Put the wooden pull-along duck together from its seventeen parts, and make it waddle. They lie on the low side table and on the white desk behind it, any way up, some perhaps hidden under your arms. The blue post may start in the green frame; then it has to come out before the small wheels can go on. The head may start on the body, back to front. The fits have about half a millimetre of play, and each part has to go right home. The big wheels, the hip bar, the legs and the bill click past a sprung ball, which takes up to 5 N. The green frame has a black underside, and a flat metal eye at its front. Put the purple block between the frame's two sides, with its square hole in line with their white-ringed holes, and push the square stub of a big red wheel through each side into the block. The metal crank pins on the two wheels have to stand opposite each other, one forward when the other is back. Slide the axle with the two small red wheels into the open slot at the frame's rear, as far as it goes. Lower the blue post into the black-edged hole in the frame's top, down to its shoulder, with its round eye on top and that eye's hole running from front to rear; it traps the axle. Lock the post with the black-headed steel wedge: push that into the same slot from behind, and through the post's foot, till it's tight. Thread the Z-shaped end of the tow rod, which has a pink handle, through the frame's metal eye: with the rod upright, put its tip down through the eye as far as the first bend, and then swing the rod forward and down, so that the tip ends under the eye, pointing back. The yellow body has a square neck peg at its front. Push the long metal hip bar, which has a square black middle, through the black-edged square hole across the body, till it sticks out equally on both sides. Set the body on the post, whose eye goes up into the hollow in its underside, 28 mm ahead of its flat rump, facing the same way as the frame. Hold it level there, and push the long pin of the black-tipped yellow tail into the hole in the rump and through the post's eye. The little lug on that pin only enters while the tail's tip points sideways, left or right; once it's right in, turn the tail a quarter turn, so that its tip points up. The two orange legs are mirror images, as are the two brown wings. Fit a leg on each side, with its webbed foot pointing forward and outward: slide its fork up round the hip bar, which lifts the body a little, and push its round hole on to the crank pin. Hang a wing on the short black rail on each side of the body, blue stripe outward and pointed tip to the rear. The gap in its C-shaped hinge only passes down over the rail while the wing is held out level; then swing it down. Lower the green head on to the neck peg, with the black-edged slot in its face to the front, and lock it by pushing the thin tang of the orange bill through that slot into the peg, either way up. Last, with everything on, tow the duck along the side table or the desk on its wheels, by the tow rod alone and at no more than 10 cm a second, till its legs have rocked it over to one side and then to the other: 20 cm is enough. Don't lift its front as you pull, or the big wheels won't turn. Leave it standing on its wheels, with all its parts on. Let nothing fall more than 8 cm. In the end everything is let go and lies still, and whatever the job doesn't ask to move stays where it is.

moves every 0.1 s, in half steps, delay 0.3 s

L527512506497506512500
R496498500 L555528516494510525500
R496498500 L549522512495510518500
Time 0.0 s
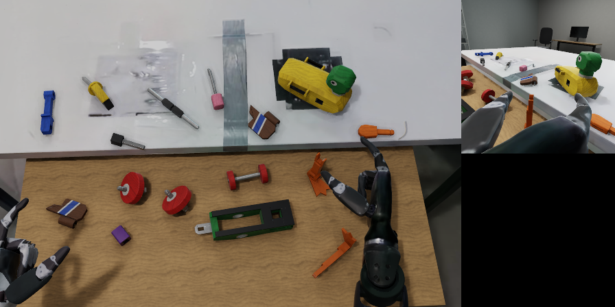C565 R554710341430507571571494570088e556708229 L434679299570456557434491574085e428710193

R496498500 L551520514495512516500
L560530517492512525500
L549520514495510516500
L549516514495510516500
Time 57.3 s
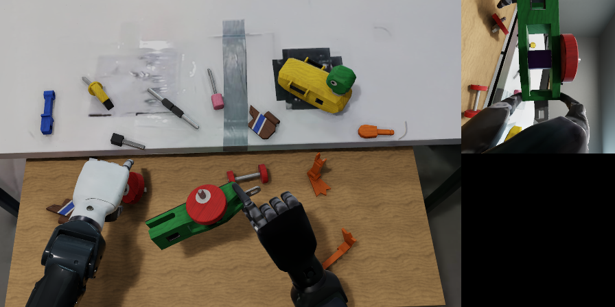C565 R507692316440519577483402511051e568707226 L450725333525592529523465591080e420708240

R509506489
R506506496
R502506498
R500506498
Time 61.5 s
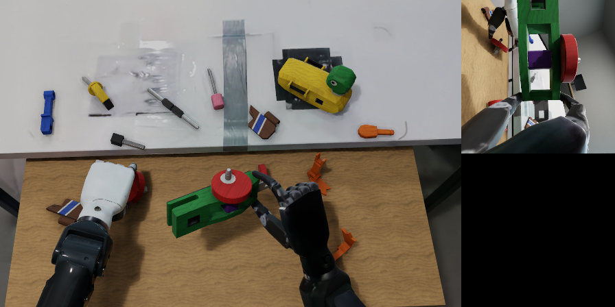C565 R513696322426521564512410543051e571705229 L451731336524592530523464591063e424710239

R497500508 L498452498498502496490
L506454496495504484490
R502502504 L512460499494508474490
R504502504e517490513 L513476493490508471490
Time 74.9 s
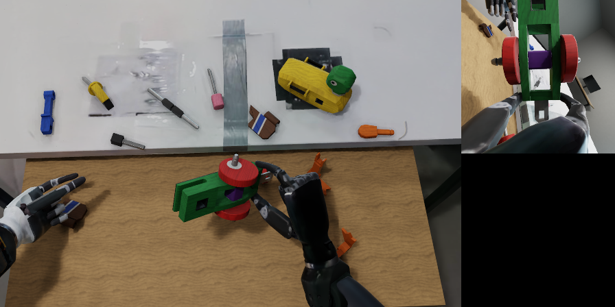C565 R513698326420519557520419555051e580700239 L430711334566501575449574543049e375667246

L455502546488482531500e515462561
L458496549490482533500
L458490557492482531500
L472496552490482527500
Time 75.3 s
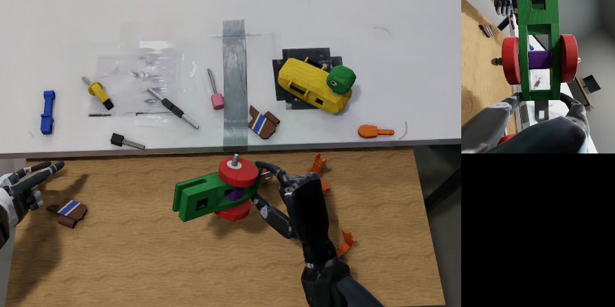C565 R513698326420519557520419555051e580700239 L418714340553523582429564528047e376662254

L490500533493490517500e526476550
L498500532493492517500e526470552
L489498535494490521500
L487492541496488520500
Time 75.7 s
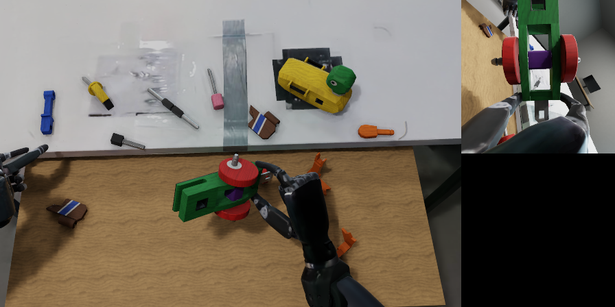C565 R513698326420519557520419555051e580700239 L409714349535537586415550513047e381659264

L498488530499496512500
L502482530501498512500
L506488526499494510500
L510496523497494510500
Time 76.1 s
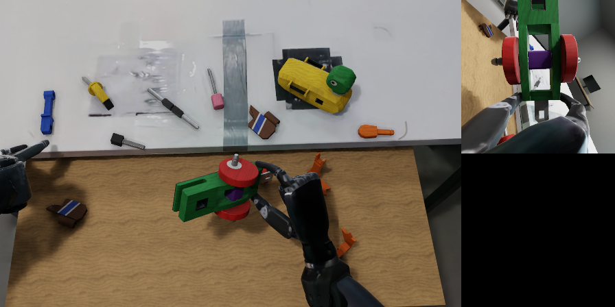C565 R513698326420519557520419555051e580700239 L407717353526546585409541505047e386652274

L512490527499496510500
L508490525499496510500
L508494523499496510500
L508494519499496510500
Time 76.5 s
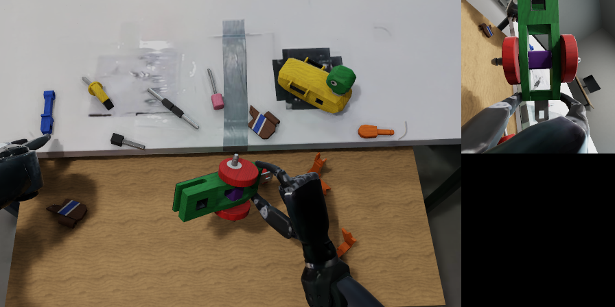C565 R513698326420519557520419555051e580700239 L407717356519550585407536500047e392646281

L507494513500498506500e526482520
L505492510
L500494506
hold
